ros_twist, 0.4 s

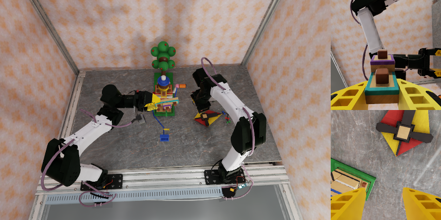R 328 -190 159, 19 8 -98, -92 -32 -20, 47. L 236 12 344, -13 -99 8, 20 -11 -97, 31. Camera -175 4 956, 52 -3 -85, -5 -100 0

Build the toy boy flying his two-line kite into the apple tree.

right_twist: {linear: {x: 0.012, y: -0.070, z: -0.054}, angular: {x: -0.59, y: 0.07, z: -0.30}}
right_gripper: {position: 0.047}
left_twist: {linear: {x: 0.000, y: 0.000, z: 0.000}, angular: {x: 0.00, y: 0.00, z: 0.00}}
left_gripper: {position: 0.000}
